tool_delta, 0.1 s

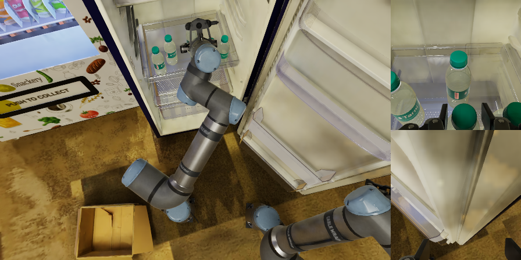R 528 763 66, 5 87 49, 99 0 -10, 88. L -34 811 623, -14 69 71, 99 3 17, 43. Camera 1490, -4 95 30, 100 5 0

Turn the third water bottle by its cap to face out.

L501500499469501527499
